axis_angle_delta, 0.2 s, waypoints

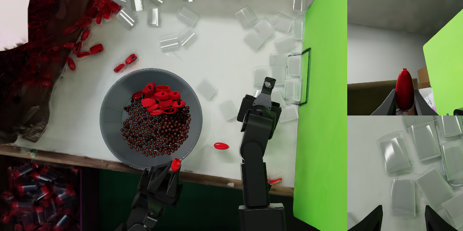R 666 -261 57, 44 -21 -87, -29 -95 8, 45. L 504 -21 275, 60 -39 69, -42 -90 -14, 18. Camera 563 -22 1298, 6 0 -100, -2 -100 0

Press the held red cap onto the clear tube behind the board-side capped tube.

right position: 0.0 0.1 0.0; rotation: 0.82 -0.18 0.55 0.1; gripper: 4.5
left position: -1.0 -0.8 -0.9; rotation: -0.75 0.55 -0.36 9.7; gripper: 1.1
